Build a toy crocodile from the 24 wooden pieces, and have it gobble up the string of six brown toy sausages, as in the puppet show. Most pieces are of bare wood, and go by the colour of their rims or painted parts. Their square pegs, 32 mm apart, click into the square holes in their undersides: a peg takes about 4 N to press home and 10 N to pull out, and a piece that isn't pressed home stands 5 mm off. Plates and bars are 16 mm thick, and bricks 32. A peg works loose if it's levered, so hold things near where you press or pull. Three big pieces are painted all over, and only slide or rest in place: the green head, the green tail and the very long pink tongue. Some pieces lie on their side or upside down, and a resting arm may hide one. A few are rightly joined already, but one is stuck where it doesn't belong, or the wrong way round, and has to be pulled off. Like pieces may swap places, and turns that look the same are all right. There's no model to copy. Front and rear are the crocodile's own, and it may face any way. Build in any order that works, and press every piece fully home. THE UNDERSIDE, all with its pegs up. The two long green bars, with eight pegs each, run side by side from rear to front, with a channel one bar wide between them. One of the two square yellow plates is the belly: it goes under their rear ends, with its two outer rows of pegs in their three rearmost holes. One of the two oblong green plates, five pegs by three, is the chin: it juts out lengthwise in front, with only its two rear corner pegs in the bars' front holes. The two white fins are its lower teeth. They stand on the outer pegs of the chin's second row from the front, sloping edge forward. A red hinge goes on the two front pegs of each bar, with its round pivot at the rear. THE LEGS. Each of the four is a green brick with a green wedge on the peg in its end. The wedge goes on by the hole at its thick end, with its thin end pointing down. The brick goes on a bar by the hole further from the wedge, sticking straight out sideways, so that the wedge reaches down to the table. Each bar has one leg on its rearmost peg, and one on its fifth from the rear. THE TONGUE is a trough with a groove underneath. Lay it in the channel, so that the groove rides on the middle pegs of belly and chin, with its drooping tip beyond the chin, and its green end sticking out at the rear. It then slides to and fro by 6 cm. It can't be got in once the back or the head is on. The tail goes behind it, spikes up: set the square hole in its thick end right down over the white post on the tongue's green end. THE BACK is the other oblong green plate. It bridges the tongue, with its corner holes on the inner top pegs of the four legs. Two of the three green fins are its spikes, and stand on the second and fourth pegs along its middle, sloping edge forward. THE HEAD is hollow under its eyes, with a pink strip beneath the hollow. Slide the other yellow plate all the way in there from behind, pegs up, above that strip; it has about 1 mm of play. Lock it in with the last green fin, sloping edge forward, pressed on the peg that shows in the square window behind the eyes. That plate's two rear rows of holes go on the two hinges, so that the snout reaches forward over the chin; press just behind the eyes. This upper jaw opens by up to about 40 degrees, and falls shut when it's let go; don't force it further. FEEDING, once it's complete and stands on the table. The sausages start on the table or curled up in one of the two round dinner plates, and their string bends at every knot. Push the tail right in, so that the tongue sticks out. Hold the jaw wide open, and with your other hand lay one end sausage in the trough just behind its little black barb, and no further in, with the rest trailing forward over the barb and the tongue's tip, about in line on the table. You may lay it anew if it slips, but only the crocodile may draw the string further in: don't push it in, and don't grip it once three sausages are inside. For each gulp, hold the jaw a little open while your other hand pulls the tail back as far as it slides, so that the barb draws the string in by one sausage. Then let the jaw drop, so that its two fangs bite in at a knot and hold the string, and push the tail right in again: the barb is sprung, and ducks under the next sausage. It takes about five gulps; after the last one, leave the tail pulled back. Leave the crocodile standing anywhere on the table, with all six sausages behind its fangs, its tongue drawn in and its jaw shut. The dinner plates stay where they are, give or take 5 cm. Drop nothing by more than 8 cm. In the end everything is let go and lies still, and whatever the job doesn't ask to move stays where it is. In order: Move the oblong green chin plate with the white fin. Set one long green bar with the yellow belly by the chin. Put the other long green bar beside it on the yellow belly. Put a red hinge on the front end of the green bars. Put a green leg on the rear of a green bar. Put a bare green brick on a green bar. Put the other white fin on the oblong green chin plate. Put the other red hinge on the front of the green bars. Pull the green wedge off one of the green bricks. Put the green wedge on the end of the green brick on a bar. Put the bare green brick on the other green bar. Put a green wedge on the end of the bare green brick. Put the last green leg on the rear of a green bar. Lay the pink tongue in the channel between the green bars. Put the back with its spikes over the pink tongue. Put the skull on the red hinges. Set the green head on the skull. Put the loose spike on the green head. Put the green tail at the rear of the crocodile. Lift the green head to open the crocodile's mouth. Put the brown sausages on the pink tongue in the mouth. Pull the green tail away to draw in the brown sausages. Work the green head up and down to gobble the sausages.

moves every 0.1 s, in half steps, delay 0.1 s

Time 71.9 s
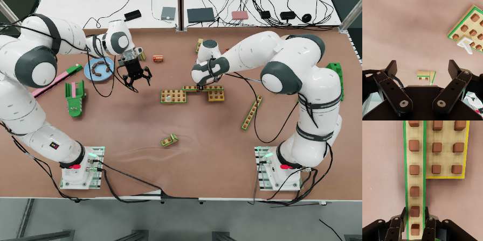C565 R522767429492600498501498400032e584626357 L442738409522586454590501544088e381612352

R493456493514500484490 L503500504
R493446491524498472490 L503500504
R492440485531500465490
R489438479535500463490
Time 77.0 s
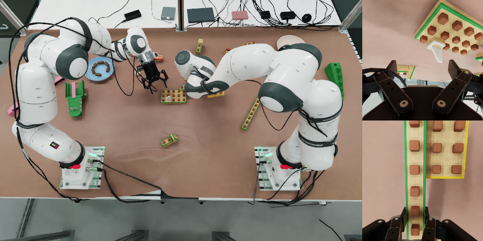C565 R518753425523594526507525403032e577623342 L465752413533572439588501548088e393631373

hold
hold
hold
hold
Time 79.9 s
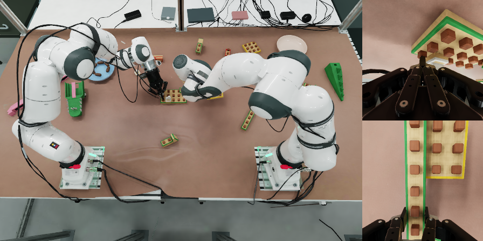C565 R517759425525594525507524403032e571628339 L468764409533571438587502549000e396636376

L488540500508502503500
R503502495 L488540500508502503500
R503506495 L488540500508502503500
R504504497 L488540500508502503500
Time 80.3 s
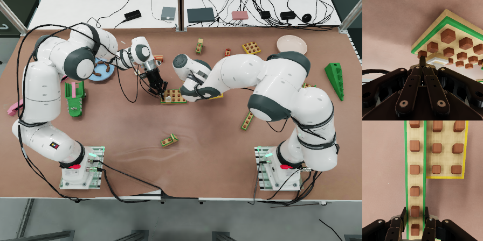C565 R517758425525593525507524403032e570628338 L468764409533571438587502549000e396636376

L488540500508502503500
L488540500508502503500
L488540500508502503500
L488540500508502503500
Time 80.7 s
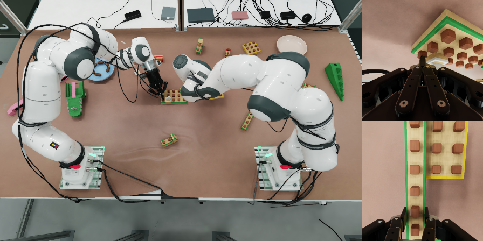C565 R518759424526593525507524403032e570628338 L468764409533571438587502549000e396636376

L488540500508502503500
R500506500 L488540500508502503500
R500512500 L488540500508502503500
R500518500502500498490 L488540500508502503500
R498522500 L488540500508502503500
R496518501 L488540500508502503500
R494512503 L488540500508502503500
R497506508 L488540500508502503500
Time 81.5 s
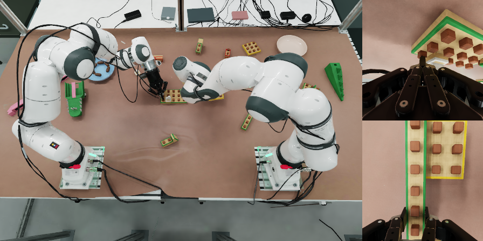C565 R519761424527593525507524403032e569629337 L468764409533571438587502549000e396636376

R502504512 L488540500508502503500
R506504515 L488540500508502503500
R511504519 L488540500508502503500
R513504518 L488540500508502503500
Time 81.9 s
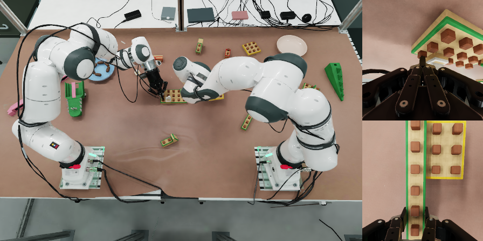C565 R519761425527593525507524403032e569629337 L468764409533571438587502549000e396636376

R515504518 L488540500508502503500
R517504518 L488540500508502503500
R517504518 L488540500508502503500
R514504516 L488540500508502503500
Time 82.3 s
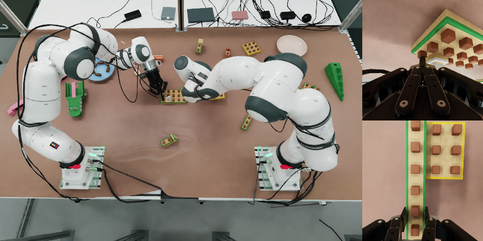C565 R520761426527593526507525403032e569629338 L468764409533571438587502549000e396636376

R514504516 L488540500508502503500
R514508514491500509490 L488540500508502503500
R516514512484502516490 L488540500508502503500
R516520512479504523490e528490542 L488540500508502503500
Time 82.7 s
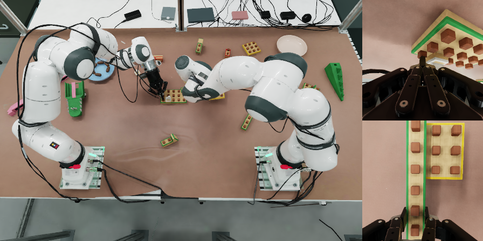C565 R521762427525594523506523403032e569630339 L468764409533571438587502549000e396636376

R513518508478504527490e535486550 L488540500508502503500
R511514505478504527490 L488540500508502503500
R506510499478504529490 L488540500508502503500
R503506492483502523490 L488540500508502503500
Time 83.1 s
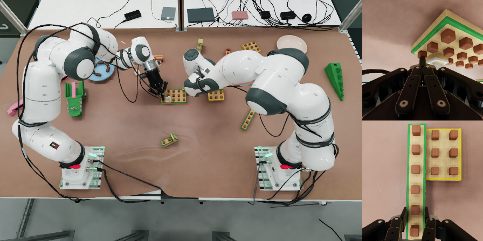C565 R522766429514598513502512401032e572629345 L468764409533571438587502549000e396636376

R500510486483502523490 L488540500508502503500
R499514482481502525490 L488540500508502503500
R499514480483502521490 L488540500508502503500
R499512480488502516490 L488540500508502503500
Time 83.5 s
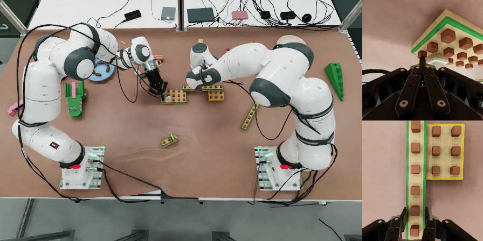C565 R522767430504600505501505400032e575628349 L468764409533571438587502549000e396636376

R499510480493502509490 L488540500508502503500
R499510480497502505490 L488540500508502503500
R501510480 L488540500508502503500
R501510480 L488540500508502503500
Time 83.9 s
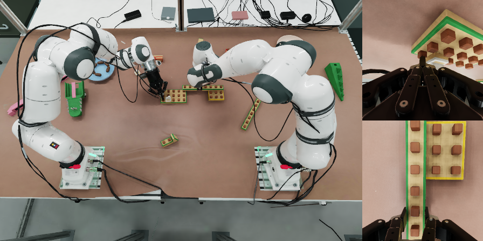C565 R522767430502600503501503400032e576628350 L468764409533571438587502549000e396636376

R501510480 L488540500508502503500
R501510480 L488540500508502503500
R501510480 L488540500508502503500
R500500486 L488540500508502503500
R501492490 L488540500508502503500
R499480494500500500490 L488540500508502503500
R498470498502500498490 L488540500508502503500
R493458493510500484490 L488540500508502503500
R490446487518498473490 L488540500508502503500
R485436480527498464490 L488540500508502503500
R480434473529500460490 L488540500508502503500
R482436474531500459490 L488540500508502503500
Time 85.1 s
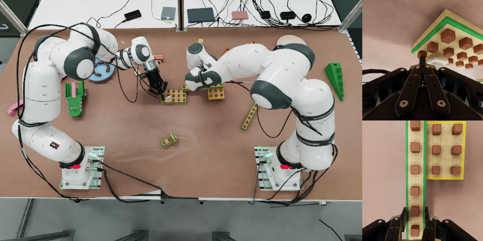C565 R520761427515598513504513401032e573627344 L468764409533571438587502549000e396636376

R488438484532500457490 L488540500508502503500
R498456500526500468490 L488540500508502503500
R504474516517502479490 L488540500508502503500
R510488525512502488490 L488540500508502503500
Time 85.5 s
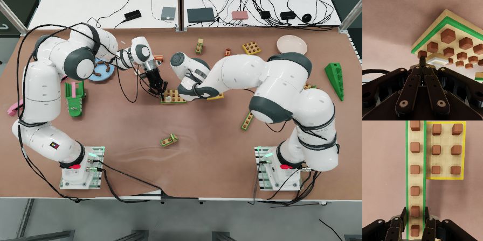C565 R516754421529593523508522403032e570627336 L468764409533571438587502549000e396636376

R517492532509502491490 L488540500508502503500
R514490528509502493490 L488540500508502503500
R509490523507502493490 L488540500508502503500
R504492516505502495490 L488540500508502503500
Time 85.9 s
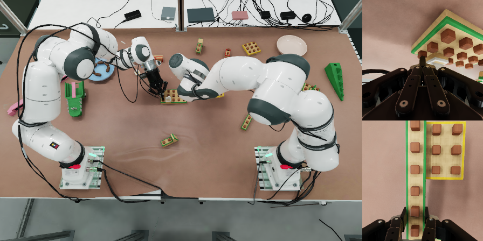C565 R518754424532591526508524403032e569628335 L468764409533571438587502549000e396636376

R501496510 L488540500508502503500
R499500504 L488540500508502503500
L488540500508502503500
R499504496 L488540500508502503500
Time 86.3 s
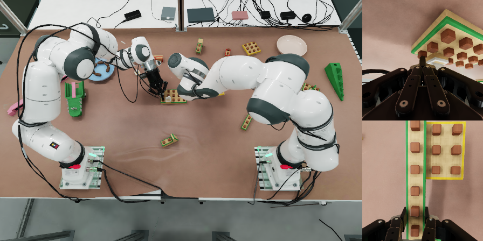C565 R518753426533590527508526404032e569628336 L468764409533571438587502549000e396636376

R499502496 L488540500508502503500
L488540500508502503500
L488540500508502503500
L488540500508502503500
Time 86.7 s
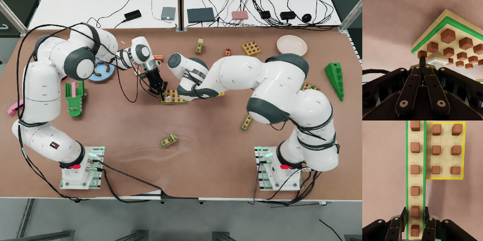C565 R518754425533591527508525404032e569629336 L468764409533571438587502549000e396636376

R500506498 L488540500508502503500
R500514498 L488540500508502503500
R500520498 L488540500508502503500
R500524500500500498490 L488540500508502503500
R498524500 L488540500508502503500
R496524503 L488540500508502503500
R494522503e480518489 L488540500508502503500
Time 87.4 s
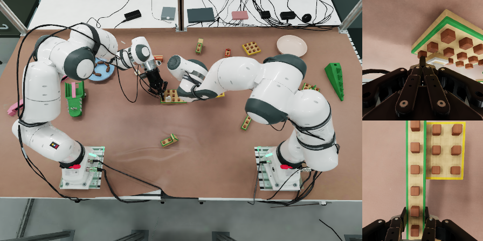C565 R519757424535590526508525404032e568630336 L468764409533571438587502549000e396636376

R494516503e484514488 L488540500508502503500
R492510503 L488540500508502503500
R490506501 L488540500508502503500
R490502499 L488540500508502503500
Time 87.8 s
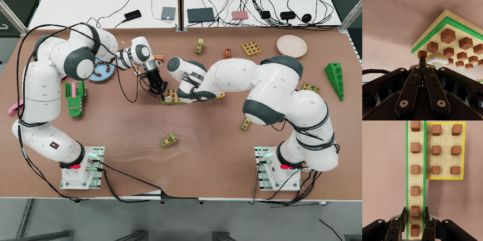C565 R520758425536589527509525404032e567631336 L468764409533571438587502549000e396636376

R490502499 L488540500508502503500
R490502499 L488540500508502503500
R492504497 L488540500508502503500
R493504497 L488540500508502503500
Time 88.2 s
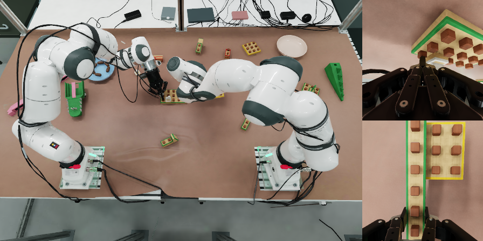C565 R518758425535590527507526404032e566632336 L468764409533571438587502549000e396636376

R498504498 L488540500508502503500
L488540500508502503500
R504502501 L488540500508502503500
L488540500508502503500
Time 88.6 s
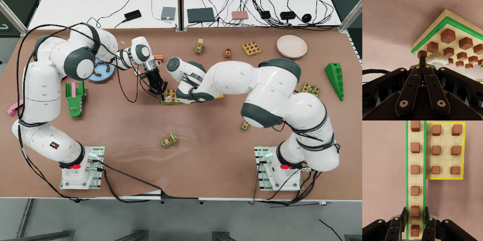C565 R518759425534590527508526404032e565632335 L468764409533571438587502549000e396636376

L488540500508502503500
L488540500508502503500
L488540500508502503500
L488540500508502503500
L488540500508502503500
R501506496 L488540500508502503500
R499512496 L488540500508502503500
R499516496 L488540500508502503500
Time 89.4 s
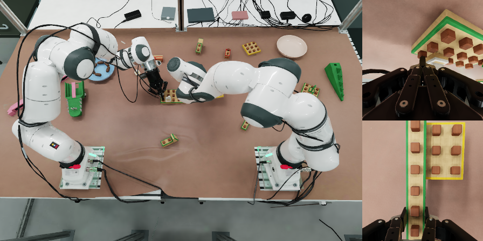C565 R518759425534590527508526404032e565632335 L468764409533571438587502549000e396636376

R499520496 L488540500508502503500
R497518496 L488540500508502503500
R495514497 L488540500508502503500
R500510500 L488540500508502503500
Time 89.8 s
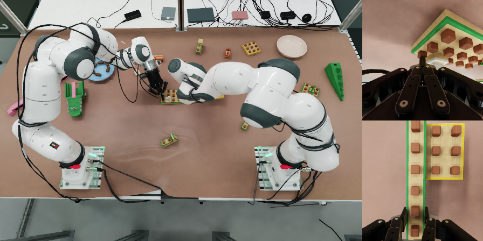C565 R519761425534590527508526404032e565633335 L468764409533571438587502549000e396636376

R505508503 L488540500508502503500
R507508507 L488540500508502503500
R512506512e496504499 L488540500508502503500
R514506514e496504499 L488540500508502503500
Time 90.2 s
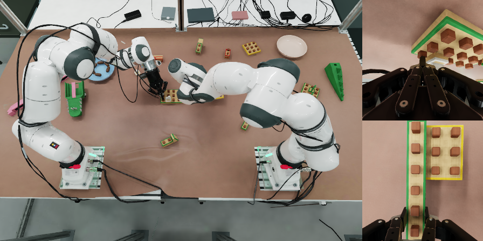C565 R519761425534590527508525404032e565633335 L468764409533571438587502549000e396636376

R517504518 L488540500508502503500
R517504518 L488540500508502503500
R514504514 L488540500508502503500
R514504512 L488540500508502503500
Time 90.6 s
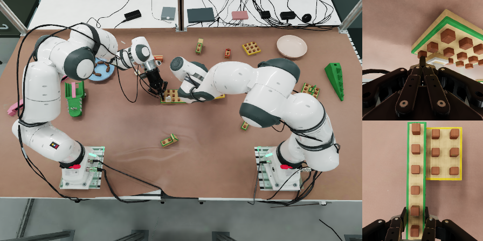C565 R521761427533591526508525403032e565633335 L468764409533571438587502549000e396636376

R512502512 L488540500508502503500
R514508510497504507490 L488540500508502503500
R514514510490504514490 L488540500508502503500
R513518508483506521490 L488540500508502503500
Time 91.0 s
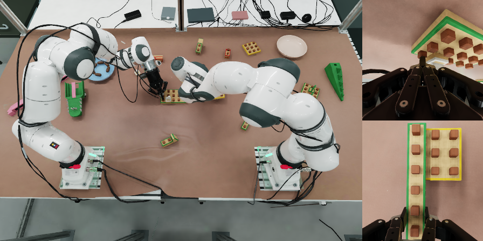C565 R521763427531592525507524403032e565633337 L468764409533571438587502549000e396636376

R513518506479506525490 L488540500508502503500
R508514503478506527490 L488540500508504503500
R505510495476504528490 L488540500508504503500
R502510488481504521490 L488540500508502503500
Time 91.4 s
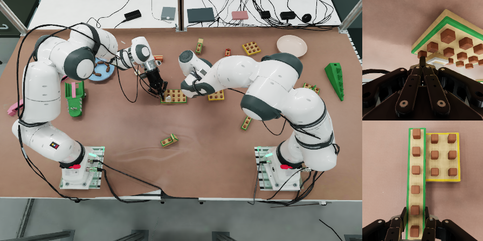C565 R523765430520597515503514401032e568632342 L468764409533571438587502549000e396636376

R499514482481502521490 L488540500508502503500
R497518476479502523490 L488540500508504503500
R497516476482502519490 L488540498508504503500
R499514476488502514490 L488540500508502503500
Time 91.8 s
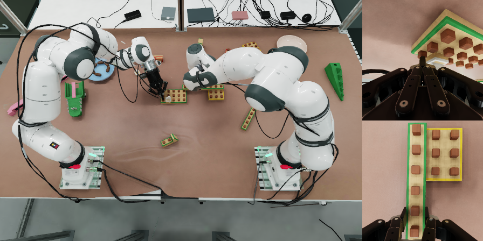C565 R523766431510599506502506400032e572631347 L468764409533571438587502549000e396636376

R498514474493504507490 L488540500508502503500
R498512474496504503490 L488540498508504503500
R498512474 L488540500508504503500
R498512474 L488540500508502503500
